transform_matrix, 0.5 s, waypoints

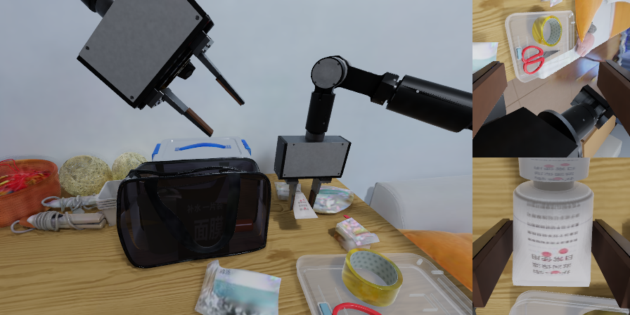R 572 -147 80, 3 4 -100, 15 -99 -3, 43. L 425 28 325, 1 -70 -71, 0 -71 70, 54. Base. Camera 119 1 389, 92 1 -39, 2 -100 1
right matrix: 0.988 0.152 0.032 0.572 0.150 -0.988 0.039 -0.147 0.038 -0.034 -0.999 0.080; gripper: 0.043
left matrix: 1.000 0.003 0.005 0.425 0.006 -0.710 -0.705 0.028 0.002 0.705 -0.710 0.325; gripper: 0.054
base: 0.000 0.000 0.000

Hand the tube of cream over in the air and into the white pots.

right matrix: 0.795 0.589 0.144 0.502 0.538 -0.795 0.280 -0.135 0.279 -0.145 -0.949 0.143; gripper: 0.000
left matrix: 1.000 0.005 0.006 0.425 0.007 -0.708 -0.706 0.028 0.001 0.706 -0.708 0.325; gripper: 0.053
